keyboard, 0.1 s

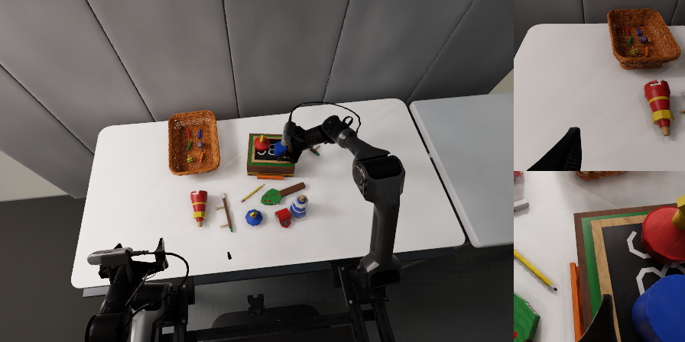R 75 870 545, -70 71 13, 20 2 98, 66. L -302 716 167, -9 52 85, 99 -2 12, 100. Camera 982, -1 88 47, 100 1 0

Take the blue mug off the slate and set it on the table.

R> x1
